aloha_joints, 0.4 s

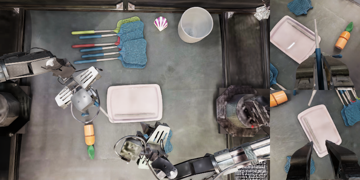R joints 26 8 15 -38 65 62, -62 -57 153, 46 34 -82, 86 -39 33, 26. L joints 24 -4 31 -43 58 94, 26 100 151, -48 -41 -78, -65 76 0, 11. Camera 0 -9 854, 10 -4 -99, 1 -100 4
[0.418, -0.074, 0.538, -0.754, 1.011, 1.634, 0.17, 0.459, 0.138, 0.260, -0.671, 1.141, 1.090, 0.39]

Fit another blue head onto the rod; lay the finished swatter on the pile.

[0.360, -0.092, 0.572, -0.765, 1.063, 1.729, 0.00, 0.533, 0.063, 0.522, -0.682, 0.864, 1.320, 0.41]
